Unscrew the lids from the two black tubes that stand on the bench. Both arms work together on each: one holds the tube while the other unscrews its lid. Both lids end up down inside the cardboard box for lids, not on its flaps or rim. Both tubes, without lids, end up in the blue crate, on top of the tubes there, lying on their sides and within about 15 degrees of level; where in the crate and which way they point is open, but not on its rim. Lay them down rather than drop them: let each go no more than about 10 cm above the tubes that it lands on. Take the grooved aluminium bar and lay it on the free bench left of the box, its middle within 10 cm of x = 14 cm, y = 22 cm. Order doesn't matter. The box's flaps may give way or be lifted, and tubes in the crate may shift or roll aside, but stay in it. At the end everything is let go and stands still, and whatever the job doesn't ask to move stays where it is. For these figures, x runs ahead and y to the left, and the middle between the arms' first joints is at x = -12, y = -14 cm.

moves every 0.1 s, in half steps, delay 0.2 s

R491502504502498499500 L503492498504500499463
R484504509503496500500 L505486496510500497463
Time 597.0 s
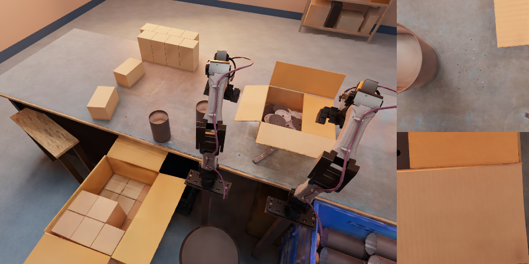C550 R635671402515589543592503462093 L526671445522588541591497459093

R463508520507490500500 L510466493522498493480
R445508530513488498500 L515446486536496488500
R430506537518486497500 L520426480545496484500
R429498538524488495500 L521416482551496482500
R431494538526490495500 L520416487553494481500
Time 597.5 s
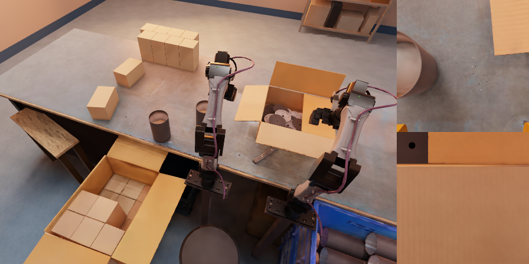C550 R626676406509589544596504471093 L528666443525582551591498459056

R434496542526490495500 L518420491552494479500
R435498543528492497500 L515418494552494479500
R435498543528492497500 L514412495553494478500
R435496543529492499500 L512410496553494478500
R433494544529492499500 L509408496553494478500
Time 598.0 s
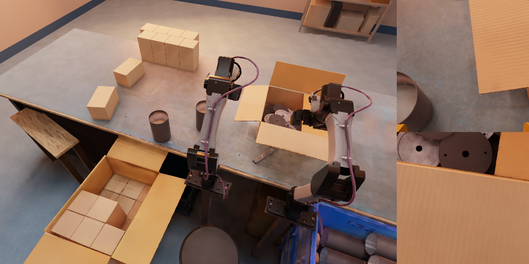C550 R610680413503585553599506486093 L531652438533560573591499459056

R433492544530492500500 L506422501545494479500
R433492544530492500500 L502434503537494483500
R432492543533492501500 L500454507526494488500
R432490543534492502500 L500466507517494492500
R431488541534494502500 L499474506512496493500
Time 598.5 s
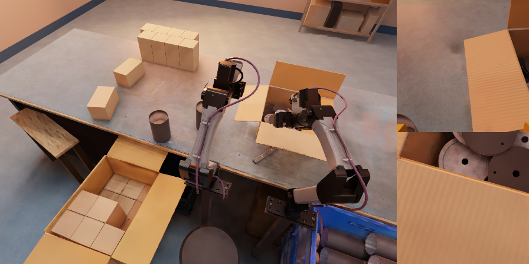C550 R594686419496580560600506499093 L533642436537540584591500459056

R431486544535494504500 L497478502511496494500
R428486544535494504500 L497478502511496494500
R429488542534494505500 L497480502509496496500
R428488544533494508500 L497480502509496496500
R428492544533494508500 L497480502509498496500
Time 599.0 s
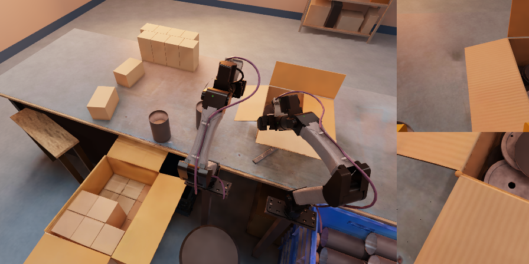C550 R578690424488572568599505512093 L533641437537538585592500460056

R425502543530494507500 L498480501509498496500
R424506542530494507500 L498480501509498496500
R423506540530494507500 L500480500509498496500
R423504540532496509500 L498480501509498496500
R421504538533496511500 L498480501509498496500
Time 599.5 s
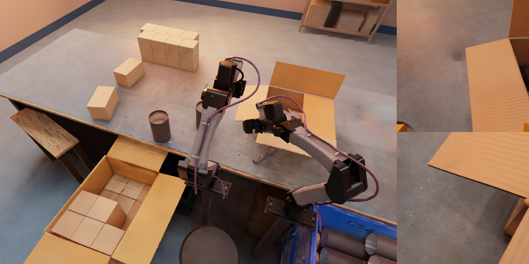C550 R563696427480564574597504523093 L533641437537538585592500460056

R423504537531496512500 L498480501509498496500
R423506534532496513500 L498480501509498496500
R425506533532496513500 L498480501509498496500
R425510530532496513500 L498482501509498496500
R425510530534494515500 L497486500508498497500
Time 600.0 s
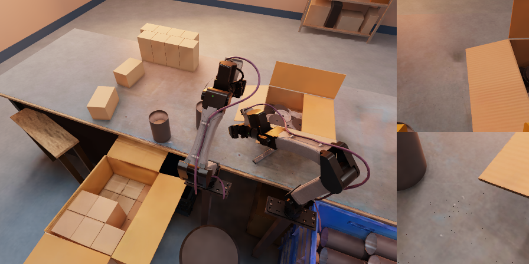C550 R549704430474556578595502531093 L533641437537538585592500461056

R430514530534494515500 L499492498
R431514528535494517500
R434516529538492517500
R434516529540492517500
R441514531541492519500
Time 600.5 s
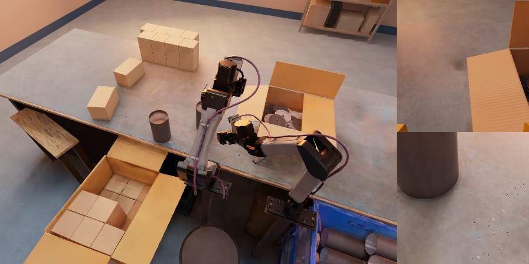C550 R535716433466547582593502537093 L533639437537534587592500461056

R447506532541492519500
R459488528539494519500
R464478529537494520500
R469472525534494519500
R471478524530494517500
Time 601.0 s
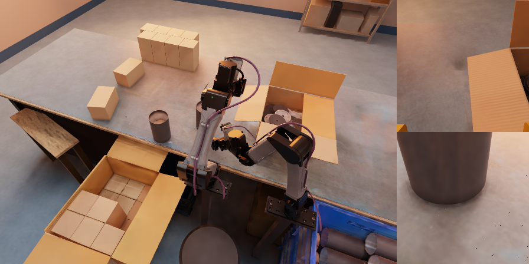C550 R527728437460534585590500543093 L533639437536534587592500462056

R474476522526494515500
R474470522525494514500
R474464522524494515500
R474464522522494513500
R474470522522494513500
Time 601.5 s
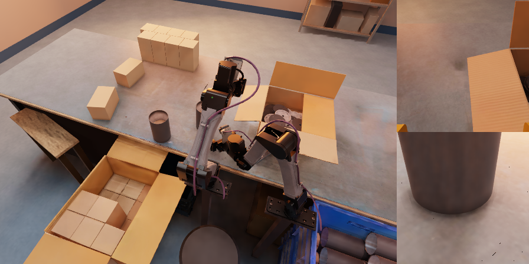C550 R524731440457524587590500544093 L533639437536534587592500462056

R473476520521492512500
R478476517518492511500
R482470513514494509500
R486466511514494509500
R487466512512496509500
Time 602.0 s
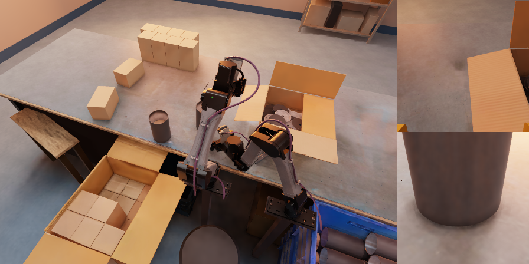C550 R522732441456518588589500545093 L533639437536534587592500462056

R487468512512496509500
R488472511510496507500
R488472511510496507500
R488472511510496507500
R488472511510496507500
R488472511510496507500
R490478507509496506500
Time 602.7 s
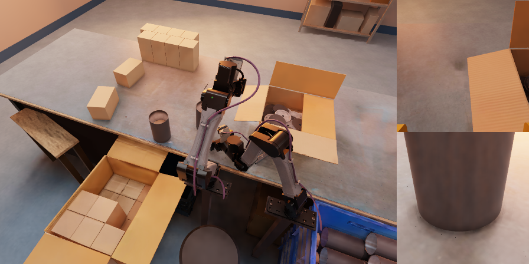C550 R522731442455517588589500546093 L533639437536534587592500462056

R492488503505498504500
hold
hold
hold
R499504498
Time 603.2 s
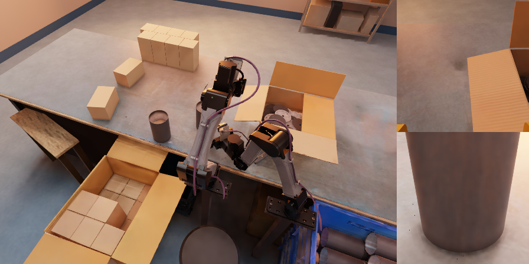C550 R521727443454512588588501547093 L533639437536534587592500462056

hold
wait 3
R490502517
R482502533
R472502556
R472510566
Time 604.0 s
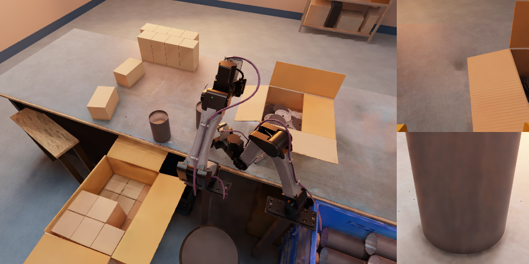C550 R519727445453509588588501547093 L533639437536534587592500462056

R473522565492500493500
R476532555490498490500
R485538534487498490500
R488538524487498490500
R489534523487498490500
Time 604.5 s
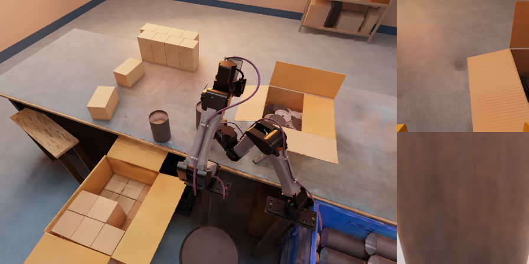C550 R513724457453505588588502547093 L533639437536534587592500462056

R487530527488500491500
R490528527491500492500
R496528518491500492500
R495530514491500492500
R495528514488498491500
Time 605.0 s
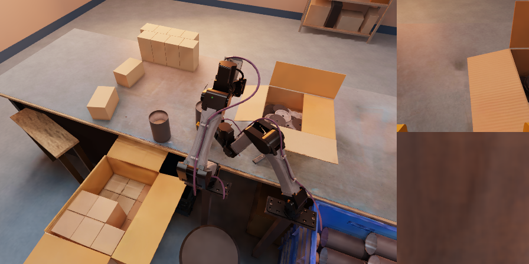C550 R510725462453506588588502547093 L533639437536534587592500462056

R492528516490498493500
R494526512490498493500
R494528512490500493500
R492528513490500493500
R494528512490500493500
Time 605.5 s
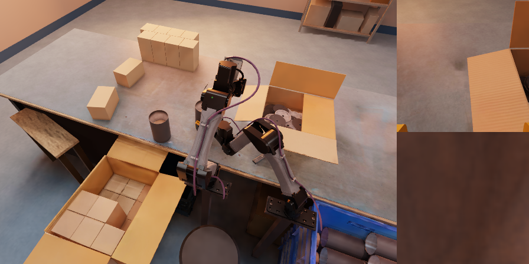C550 R509725464453506588588502547093 L533639437536534587592500462056

R498528507490500493500
R502528503490500493500
R502528503490500493467
R502528503490500493467
R501528502490500493467
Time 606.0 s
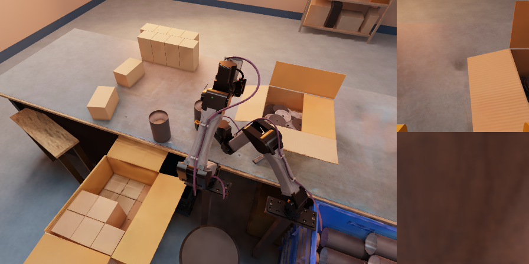C550 R508725466453506588588502547093 L533639437536534587592500462056

R501528502490500493490
R501528502490500493490
R501528502490500493490
R501528502490500493490
R503528500490500493490
R504528499492500493490
R504528499492500493490
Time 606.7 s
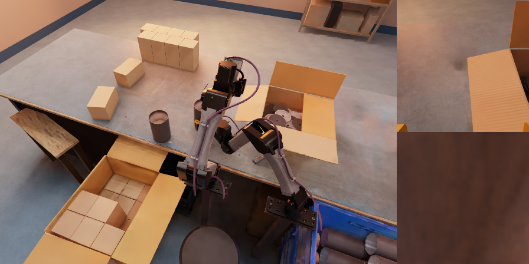C550 R508725466453507588588502547093 L533639437536534587592500462056

R504528499492500493490
R504528499492500493490
R504528499492500493490
R504528499492500493490
R504528499492500493490
R504526499492500493490
R506526498492500493490
R505526496492500493490
R505526496492500493490
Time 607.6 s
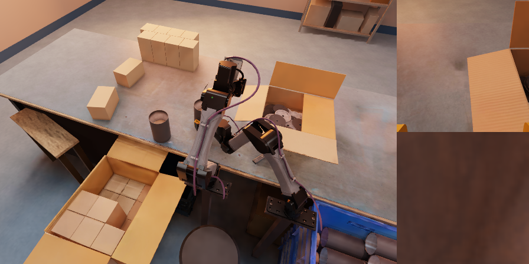C550 R508725466453507588588502547093 L533639437536534587592500462056

R505526496492500493490
R505526496492500493490
R505526496492500493490
R505526496492500493490
R505526496494500495490
R505522496494500495490
R505522496494500495490
R505522496494502495490
R505522496494502495490
R505522496494502495490
R505522496494502495490
R503522498492500496490
R500518500488498501490
R495514504482494506490
R492508509472488513490
R486500511462482523490
R483492508451478531490
R480484503440474540490
R475474493429470548490
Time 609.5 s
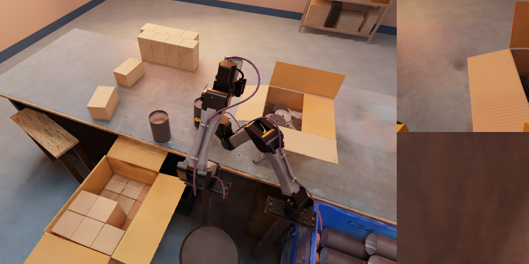C550 R507724470449511585586508551093 L533639437536534587592500462056

R471462481420468554490
R469450468412466560490
R468434454406466562490
R466414438403466564490
R472394429402466565490
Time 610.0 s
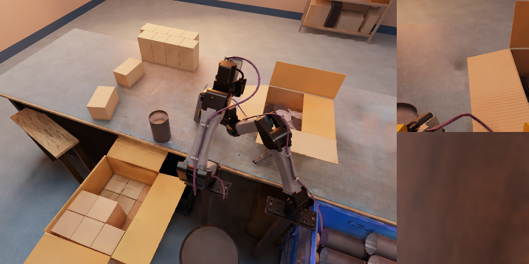C550 R511722475436530571574551545093 L533639437536534587592500462056

R480366423402470565490
R490334426409476565490
R496294428419480565490
R485278454458486558490
R478266484499490553490
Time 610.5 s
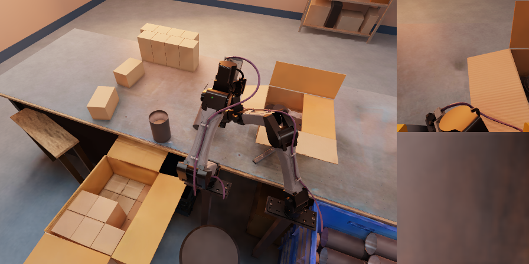C550 R513726463424553537556583499093 L533639437536534587592500462056

R468260507533490548490
R462264516546490545490
R463270520551490542490
R464272522553490541490
R465272523555490541490
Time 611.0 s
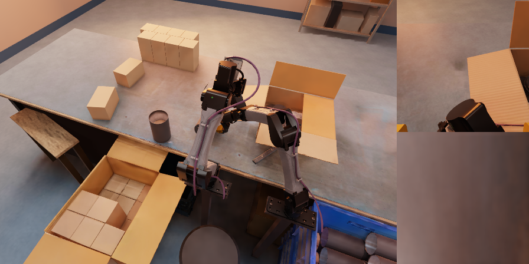C550 R515726457421557521550581470093 L533639437536534587592500462056

R463272525557488540490
R463270525557488540490
R463270525557488540490
R463272525558490542490
R463276525557490540490
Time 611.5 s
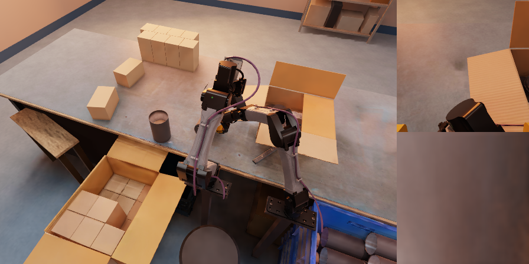C550 R515726456421557521550581469093 L533639437536534587592500462056

R465276523557490540490
R465276523557490540490
R465276523559490539490
R463276525559490539490
R465276523557490540490
R465276523557490540490
R465276523559490539490
R465276523557490540490
R465276523557490540490
R465276523557490540490
R465276523559490539490
R463276525559490539490
R466282525559490539490
R468296524555490537490
R481278504526490545490
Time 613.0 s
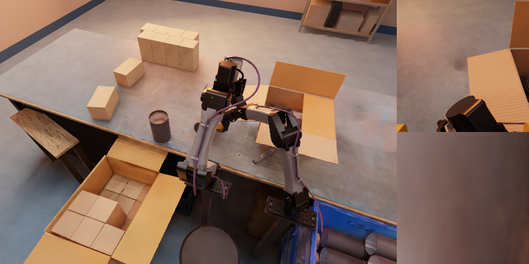C550 R514722457419555522548582471093 L533639437536534587592500462056

R482284506528490544490
R483288508531492542490
R494274492516492545490
R491290492518490541490
R501274477502490546490
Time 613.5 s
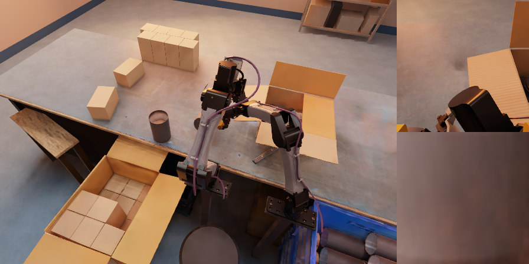C550 R515715456416551518542583462093 L533639437536534587592500462056

R495290484514490542490
R503282470503490545490
R505280464498488544490
R501296467507488540490
R502298466509488538490
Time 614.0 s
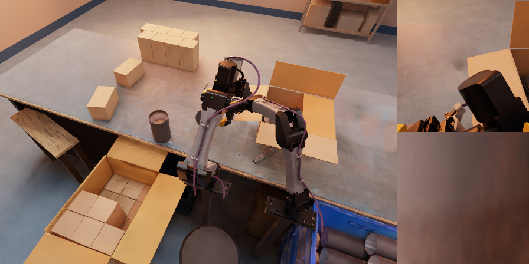C550 R518705453411546510533576443093 L533639437536534587592500462056

R501310464511488539490
R498322467515486536490
R497334475524488532490
R493344480531488529490
R492350483536488528490
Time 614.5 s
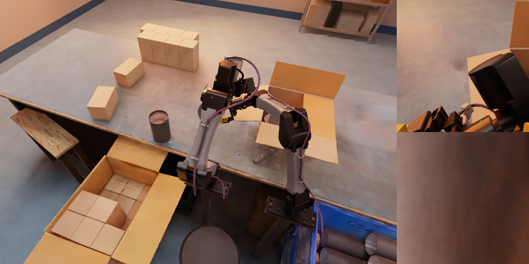C550 R519696450409540504527568432093 L533639437536534587592500462056

R494352485539488529490
R492350486540490527490
R493350488540490527490
R493352488540490527490
R493350488540490527490
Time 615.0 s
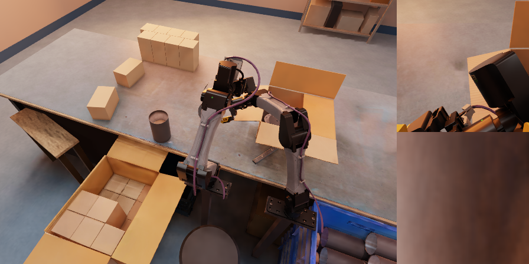C550 R519696449409540503527566430093 L533639437536534587592500462056

R490350487540490527490
R492352489540490527490
R493350488543490528490
R493350488543488528490
R493352488543488528490
R492352489543488528490
R492350489543490528490
R492350489543490528490
R492352489543488528490
R490352487543488528490
R490350487543488528490
R492350489543488528490
R492352489543488528490
R490352487543488528490
R500500500500500500490
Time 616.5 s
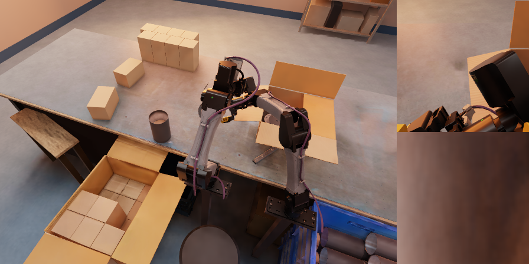C550 R520696449408540503527566430093 L533639437536534587592500462056

hold
R498492501
R494476509512498506490
R491458512520498510490
R490450513522496513490
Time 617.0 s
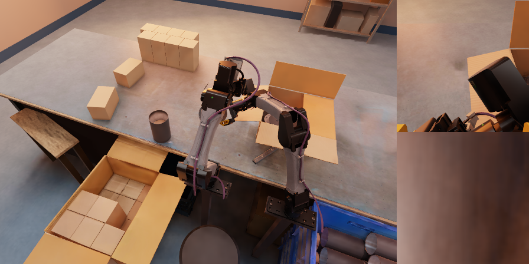C550 R521701447411546500529557423093 L533639437536534587592500462056

R488448514524496515490
R488446514525496517490
R488446514525496517490
R494438512528496517490 L500500500500500500537
R500430510529496519490 L500500500500500500537
R515410504534496522490 L500500500500500500520
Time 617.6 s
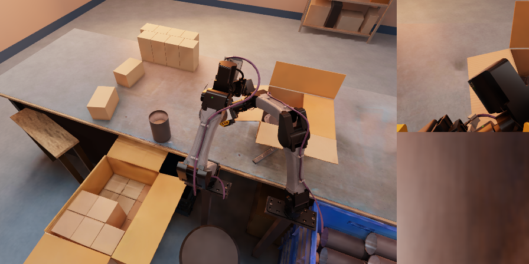C550 R521702447411546500529556423093 L533639437536534587592500462073

R529386499539496526490
R541362492547496530490
R527348493551494532490
R506346491554490532490
R487358492551486532490
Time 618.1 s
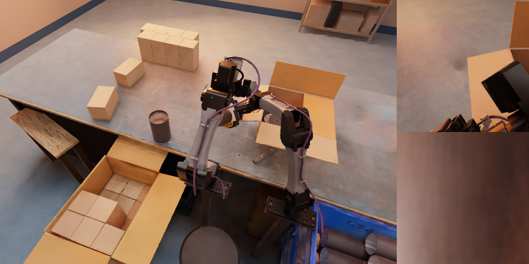C550 R528705447412548503526553419093 L533639437536534587592500462092

R502360486551486532490
R526356481552490534490
R520356480552488534490
R512356489553488531490
R518350491558488534490
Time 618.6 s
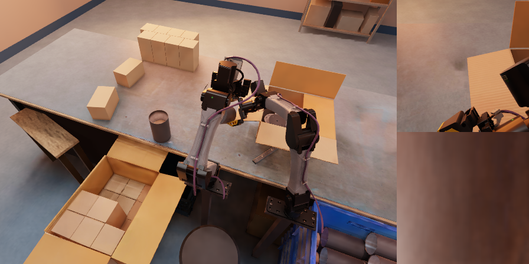C550 R534698446410543507521557421093 L533639437536534587592500462092

R535350487558492534490
R528356484557490533490
R542350489559494533490
R548350494561494532490
R558356492559496533490
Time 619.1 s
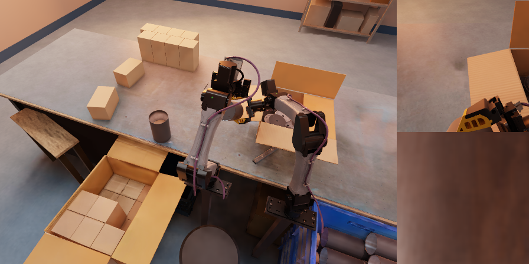C550 R541693447408538513515563423093 L533639437536534587592500462092

R569360496557498530490 L507504500500502500500
R572364494557500527490 L514510499498506501500
R570370488558500522490 L533524501496512501500
R569376479558500517490 L545534504494516502500
R569380472557502513490 L558540504494520502500
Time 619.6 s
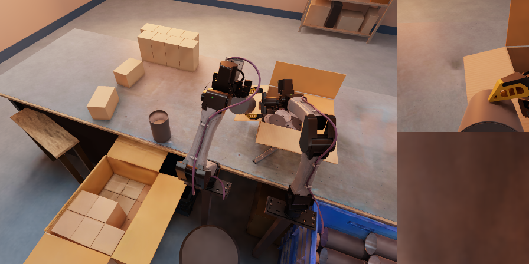C550 R557687450407528525502570428093 L535640436538535586591500459092

R570386470556504508490 L562538506494522502500
R570392470557506503490 L564534505496520501500
R570398473556508498490 L568536507494520499500
R569406482555510494490 L573540508493522500500
R566414491552512489490 L572542509493520500500
